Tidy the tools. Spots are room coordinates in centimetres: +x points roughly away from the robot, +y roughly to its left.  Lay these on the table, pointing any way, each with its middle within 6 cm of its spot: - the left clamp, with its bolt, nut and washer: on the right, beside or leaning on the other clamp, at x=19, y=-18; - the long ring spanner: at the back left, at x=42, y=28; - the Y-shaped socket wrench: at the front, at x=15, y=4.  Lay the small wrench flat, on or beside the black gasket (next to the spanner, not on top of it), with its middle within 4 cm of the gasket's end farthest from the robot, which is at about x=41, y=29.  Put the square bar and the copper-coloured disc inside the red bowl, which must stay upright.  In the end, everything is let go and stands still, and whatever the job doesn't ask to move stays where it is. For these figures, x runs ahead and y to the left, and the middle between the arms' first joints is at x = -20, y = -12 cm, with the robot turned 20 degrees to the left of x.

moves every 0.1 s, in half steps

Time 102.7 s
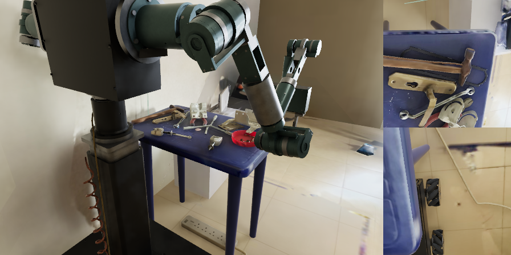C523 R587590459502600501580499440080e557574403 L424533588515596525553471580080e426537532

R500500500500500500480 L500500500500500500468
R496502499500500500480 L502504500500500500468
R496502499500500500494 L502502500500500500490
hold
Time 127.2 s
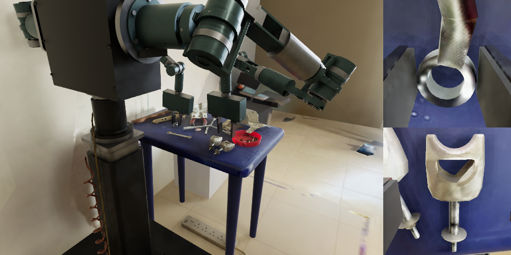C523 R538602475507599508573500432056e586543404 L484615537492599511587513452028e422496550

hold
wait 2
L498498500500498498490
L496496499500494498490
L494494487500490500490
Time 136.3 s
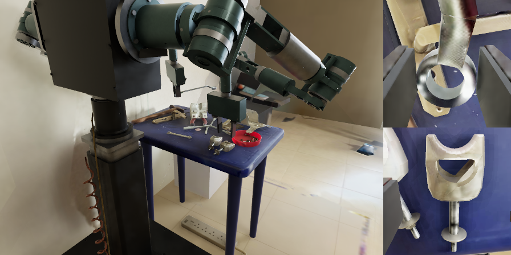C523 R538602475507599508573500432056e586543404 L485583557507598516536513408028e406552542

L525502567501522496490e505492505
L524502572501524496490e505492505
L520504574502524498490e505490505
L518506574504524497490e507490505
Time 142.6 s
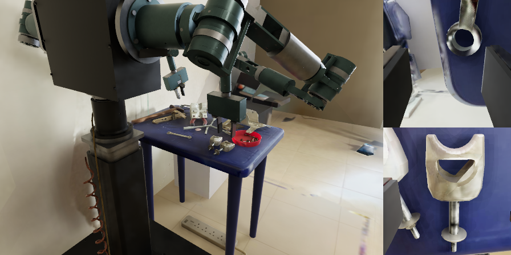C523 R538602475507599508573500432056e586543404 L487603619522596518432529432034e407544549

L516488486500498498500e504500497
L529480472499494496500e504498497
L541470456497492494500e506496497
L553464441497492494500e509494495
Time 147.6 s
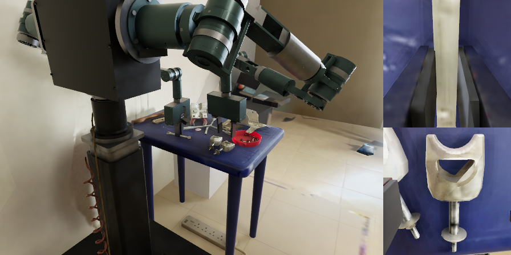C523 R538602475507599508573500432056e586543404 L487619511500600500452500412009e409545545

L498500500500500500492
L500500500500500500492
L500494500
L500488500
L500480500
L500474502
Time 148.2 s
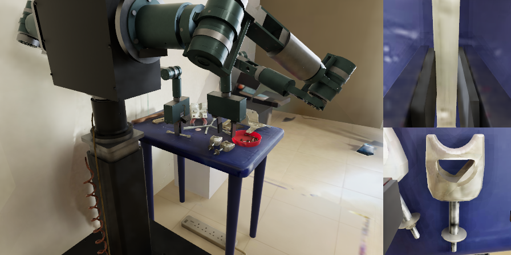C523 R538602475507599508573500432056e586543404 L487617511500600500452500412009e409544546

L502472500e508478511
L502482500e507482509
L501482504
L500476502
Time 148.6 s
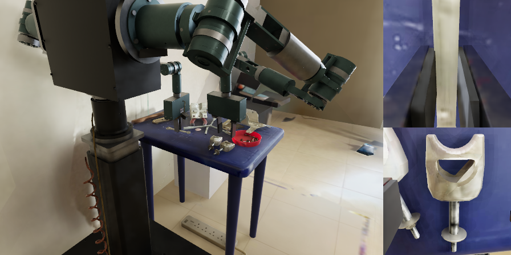C523 R538602475507599508573500432056e586543404 L487612511500600500453500412009e410541547

L502472500
L500472500
L500482502
L502482502
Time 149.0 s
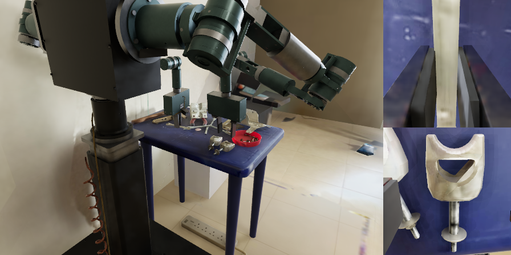C523 R538602475507599508573500432056e586543404 L487608512500600500453500412009e410539548

L502476500
L502478500
L500486500
L500488500e505484507
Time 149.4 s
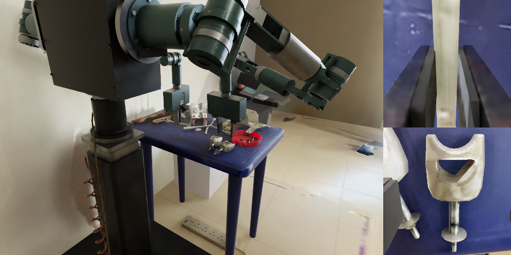C523 R538602475507599508573500432056e586543404 L487603511500600500453500412009e411538549

L500494500e505484505
hold
hold
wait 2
L513494510502498498492e502500498
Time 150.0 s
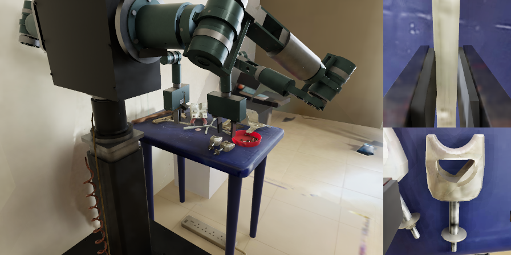C523 R538602475507599508573500432056e586543404 L487603512500600501453501412009e412536549

L545480534503498490492e503500496
L582464570503498479492e503502496
L603450606507496473492e507506491
L607442639510494472492e508508487
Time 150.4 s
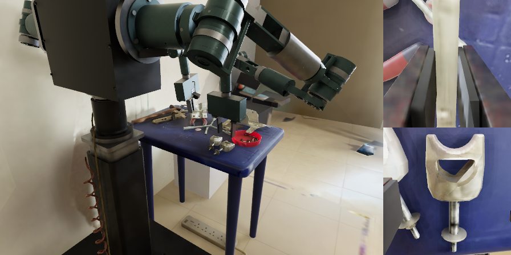C523 R538602475507599508573500432056e586543404 L506593531517598506456513411009e413537548

L592446665513494474492e510508485
L564462681515492480492e510510485
L531486690517492490492e512512480
L495516680514494500492e513512478
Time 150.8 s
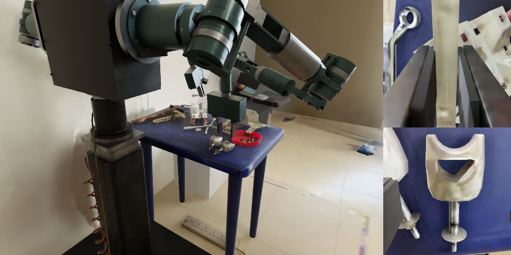C523 R538602475507599508573500432056e586543404 L517587572528594520462530413009e415539545

L468544654511498507492e512514480
L448566624508500513492e510514481
L439580589504504518492e512510480
L443578556500508518492e510508483
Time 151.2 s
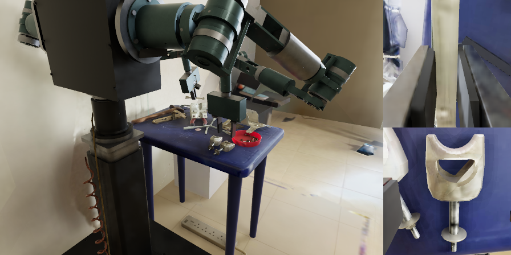C523 R538602475507599508573500432056e586543404 L505601597518595525456531416009e417542541

L456564532498506516492e508504487
L474538514499504510492e505502493
L490514501e500504498
L500502500
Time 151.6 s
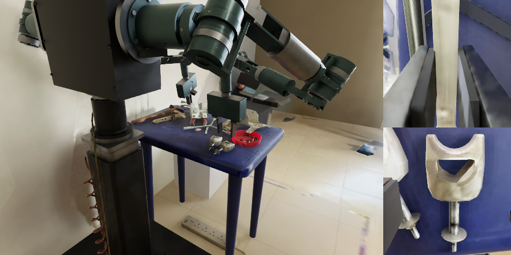C523 R538602475507599508573500432056e586543404 L500608600512596524452527416009e418542539

L500500500
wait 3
L500510500
L500518500
L498524500
L500526500
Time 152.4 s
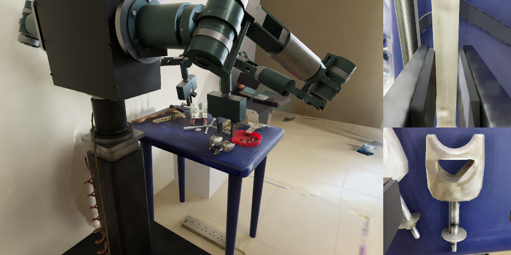C523 R538602475507599508573500432056e586543404 L501612601513596524452528416009e418543539

L500528498
L500518498e495498507
L500514498e493496509
L497516506
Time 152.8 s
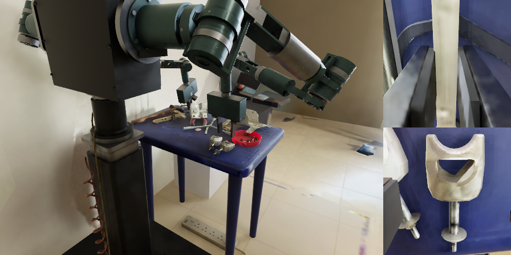C523 R538602475507599508573500432056e586543404 L501616600513596524452527417009e418542539

L498514502
L500510498
L500506498500500500514
L500500500500500500507
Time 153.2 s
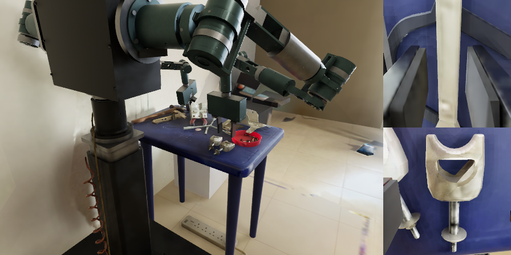C523 R538602475507599508573500432056e586543404 L500618601513596525452528417018e418542539

hold
hold
hold
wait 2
L500494498
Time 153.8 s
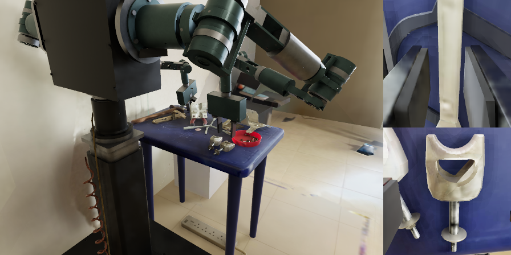C523 R538602475507599508573500432056e586543404 L501618600513596525452528417016e418542539

L497486496
L497478496
L498474498
L498474498e485496522
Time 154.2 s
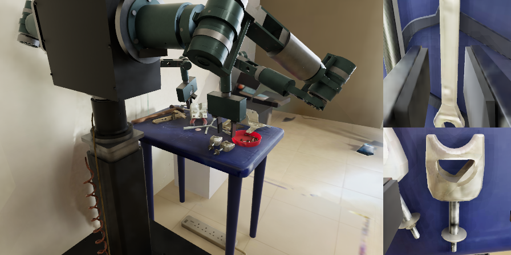C523 R538602475507599508573500432056e586543404 L501613599513596524452527417016e416543540

L498474498e483494522
L495474505502500500540
L500472502500500498540
L500472502500500500540
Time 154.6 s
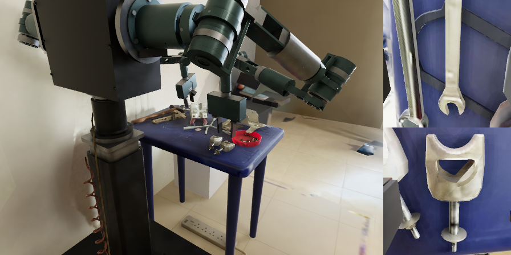C523 R538602475507599508573500432056e586543404 L500608599513596524452528417065e414542543

L500472502500500500524
L500472500500500500506
L500478500
L502476502e492484519
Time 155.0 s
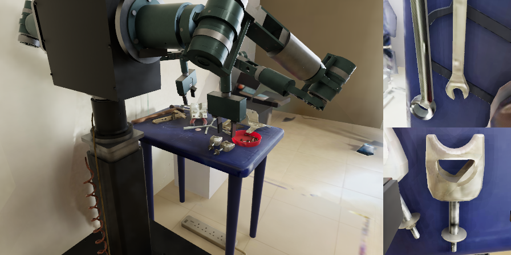C523 R538602475507599508573500432056e586543404 L500602598513596524452527417079e414540545

L500474502e491480521
L497470506
L498472502
L500482502
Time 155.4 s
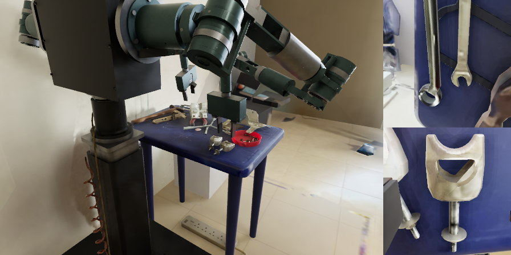C523 R538602475507599508573500432056e586543404 L500597599513596524452527417079e413537548

L502482502
L500474500
L500478500
L500486502e494484515
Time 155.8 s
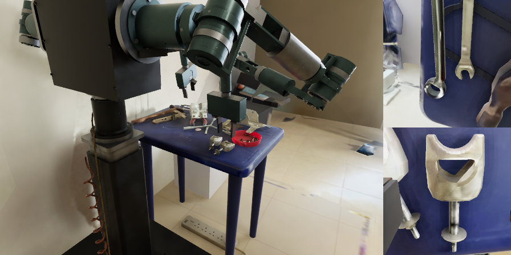C523 R538602475507599508573500432056e586543404 L500593598513596524452527417079e413536549

L500488502e494484515
L499490504
hold
hold
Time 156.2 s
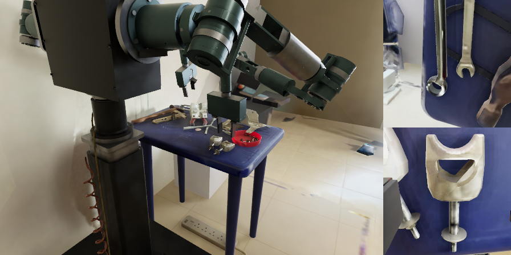C523 R538602475507599508573500432056e586543405 L500591599513596524452527417079e412534550

hold
R500500502500498500500e498500502
R499502508500494500500e497500508
R498502516498490500500e494498515
R497502527498484500500e491498523
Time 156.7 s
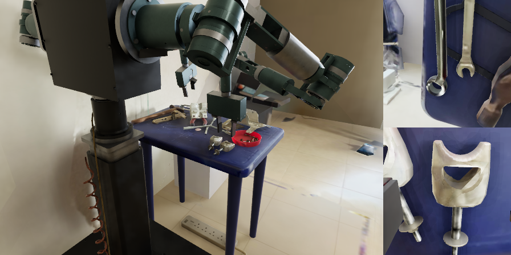C523 R539602478507599508577500436056e586543407 L500591599513596524452527417079e412534550

R495504535498480500500e490496528
R493506541496476501500e486496534
R494506547496472501500e485494538
R493504551496470503500e483492541
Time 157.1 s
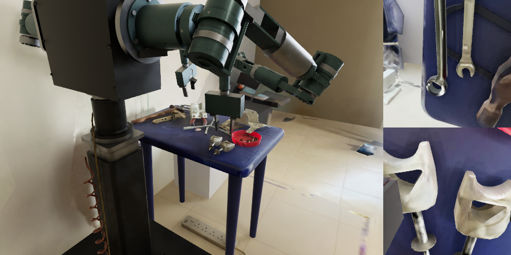C523 R537603487505600506588499453056e583542414 L500591599513596524452527417079e412534550

R491504554496468503500e479490543
R489504558496464503500e478488545
R489504558496462501500e474488548
R488502560498462500500e472486550
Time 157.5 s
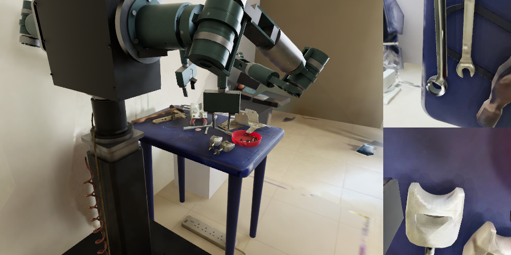C523 R535604499502600504598499479056e578539424 L500591599513596524452527417079e412534550

R488502560498460502500e472482548
R486502560498458502500e468480551
R485500558498458500500e466478551
R487498556498460500500e464478549
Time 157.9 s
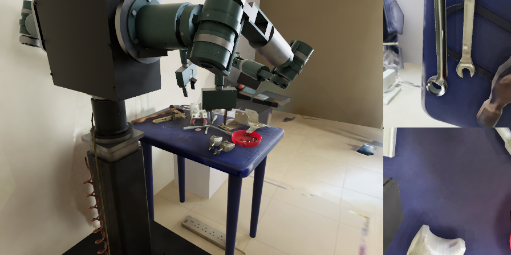C523 R533605512500600502599499512056e571535434 L500591599513596524452527417079e412534550

R487498554498460500500e462476547
R488498550498460500500e463476543
R488496548498462500500e463476541
R488496544500466500500e463476537
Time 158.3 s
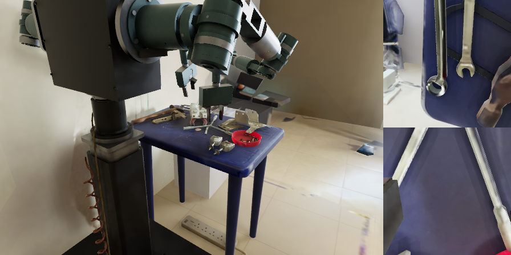C523 R531604523500600501591500541056e563530443 L500591599513596524452527417079e412534550

R489494540500468500500e466476533
R491494536500468498500e466478531
R492494531500472498500e469480526
R493496525500476500500e473482522
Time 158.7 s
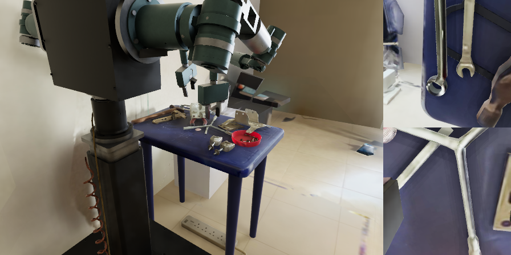C523 R529603530500600500580500561056e557526449 L500591599513596524452527417079e412534550

R495496521500480500500e476484517
R496496517500484498500e480488515
R496496513500488498500e485490510
R497498506500492500500e491494505
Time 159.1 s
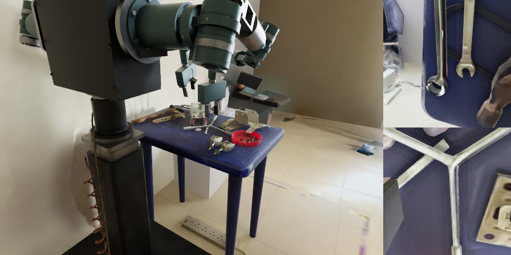C523 R528603533501600500573499569056e553523452 L500591599513596524452527417079e412534550

Re498498502
hold
hold
hold
hold
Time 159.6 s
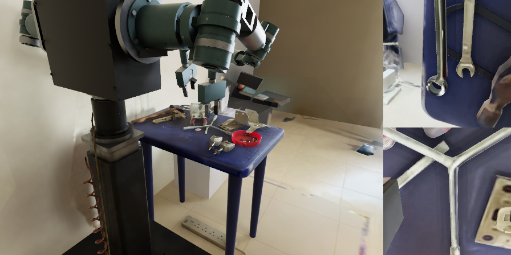C523 R528603534501600500572499569056e553523452 L500591599513596524452527417079e412534550

R504508497500500500471
R507514495500498500471
R509520491500496500492
R509522491
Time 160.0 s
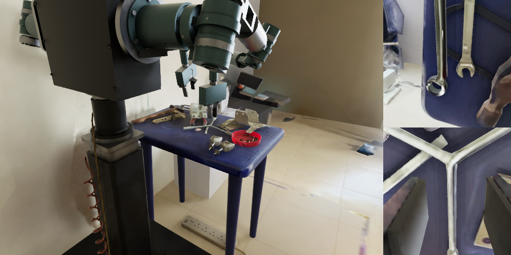C523 R529606533501600501571499571029e554525451 L500591599513596524452527417079e412534550

R511524489
R511524489500496500500
R509524493
R505526495
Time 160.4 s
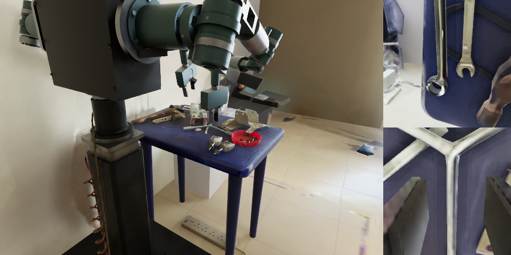C523 R531611531500600501569499572028e556527449 L500591599513596524452527417079e412534550

R503528496
R501520496
R502518498
R500522500
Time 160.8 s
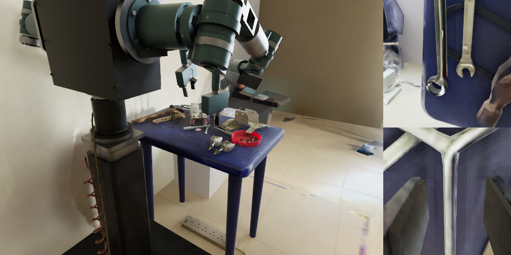C523 R532616530501600501570499572028e555529449 L500591599513596524452527417079e412534550

R500516498
R500510500
R500506500
hold
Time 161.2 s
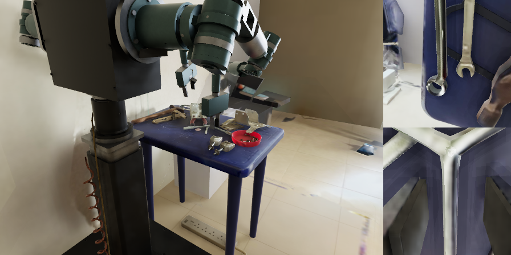C523 R532618530501600501570499572028e555530449 L500591599513596524452527417079e412534550

R500500500500500500472
R500500500500500500472
R500500500500500500492
R500500500500500500492
R500500500500500500492
R494494499
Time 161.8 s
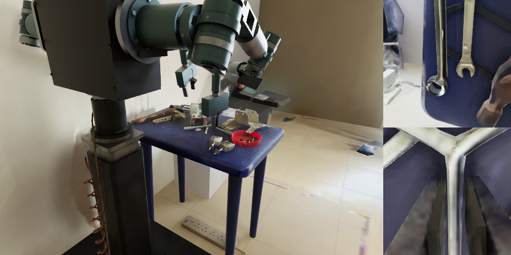C523 R532618530501600501569499572009e555530449 L500591599513596524452527417079e412534550

R486490500
R490480501
R494474501
R496472501
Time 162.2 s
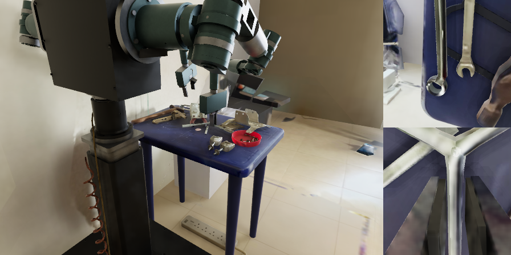C523 R530614530501600500569499572009e555529449 L500591599513596524452527417079e412534550

R498472500
R500472502
R500472502
R500472502
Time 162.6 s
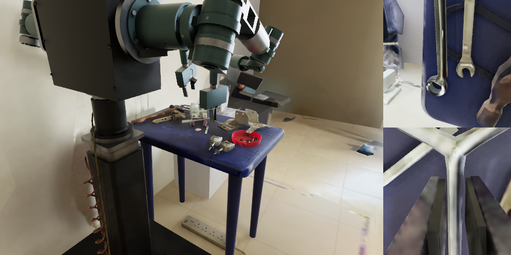C523 R530608530501600500569499572009e557526449 L500591599513596524452527417079e412534550

R500472500
R500472500
R500482502
R502480502
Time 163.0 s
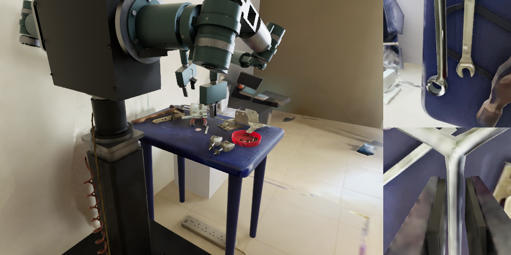C523 R530603530501600500569499572009e558524449 L500591599513596524452527417079e412534550

R500474500
R500472502
R500472502
R500472500
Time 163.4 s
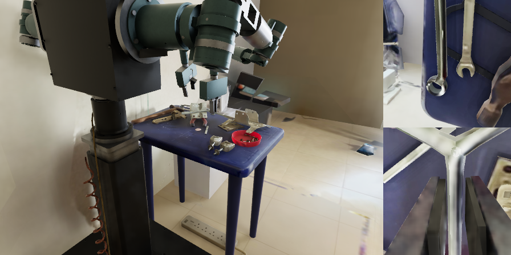C523 R529597530501600500569499572009e559521450 L500591599513596524452527417079e412534550

R500476500
R500476502
R500474502
R500472502
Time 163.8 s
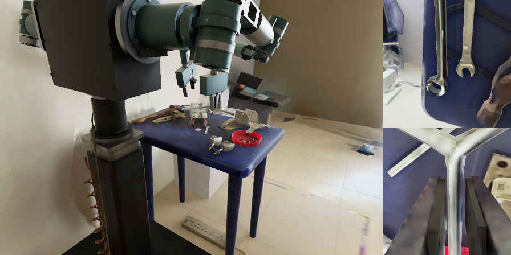C523 R529592530501600500569499572009e559519450 L500591599513596524452527417079e412534550

R500480502
R500486500
R500484500
R500490500
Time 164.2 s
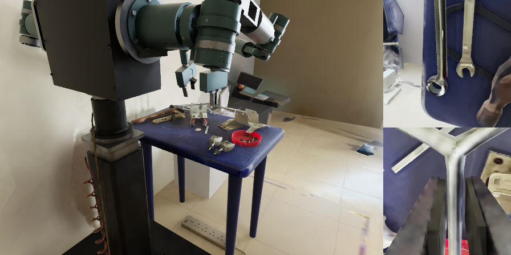C523 R530588530501600501569499572009e560517450 L500591599513596524452527417079e412534550

hold
hold
hold
R476500499500492500492e493494505
R414502491502472500492e482484515
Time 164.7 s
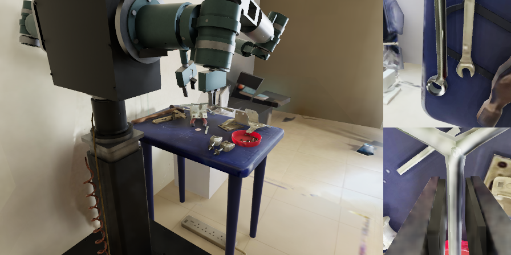C523 R525588529501600501565499576009e559516451 L500591599513596524452527417079e412534550

R357510472504452499492e471472522
R342522446502444500492e465466525
R370530428498450498492e466468521
R422524444496468497492e476478515
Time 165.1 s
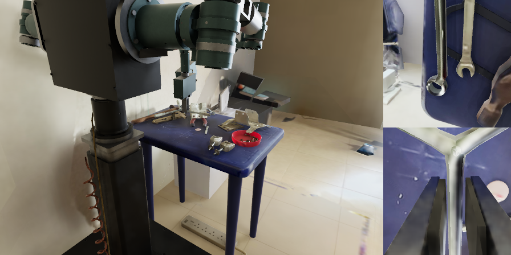C523 R495593518500600501534499594009e553510455 L500591599513596524452527417079e412534550

R473510477497488496492e489490508
R496502497
hold
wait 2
R500508500
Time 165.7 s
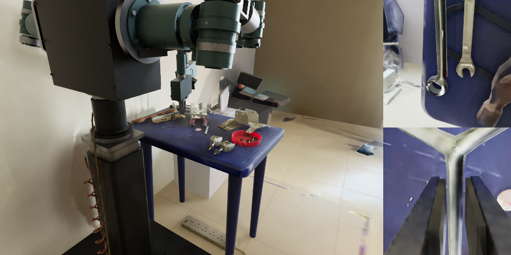C523 R493594516501600500531500595009e551510456 L500591599513596524452527417079e412534550

R500516500
R500524500
R500528500
R500528498
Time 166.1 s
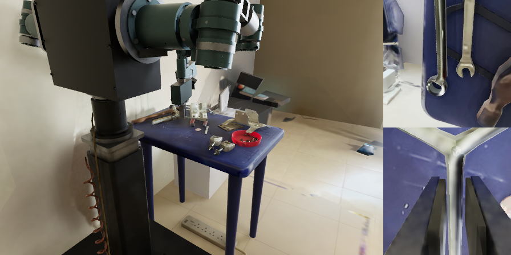C523 R493599517501600500532499595009e551512456 L500591599513596524452527417079e412534550

R500528498
R500518500e499526496
R500518500e499528494
R496526499
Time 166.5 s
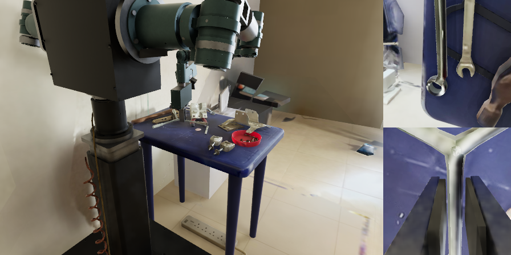C523 R493604517501600500531499595009e550517455 L500591599513596524452527417079e412534550

R498528498
R500528500
R500528498
R500528498
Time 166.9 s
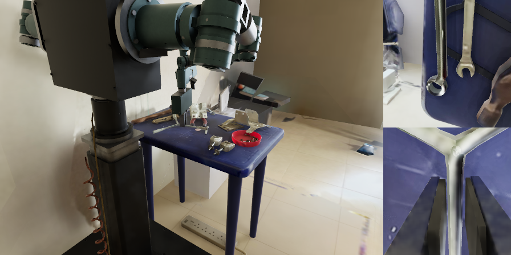C523 R493610517501600500532499595009e549520455 L500591599513596524452527417079e412534550

R500526500
R500526498e495528493
R498518498e497526492
R496516499
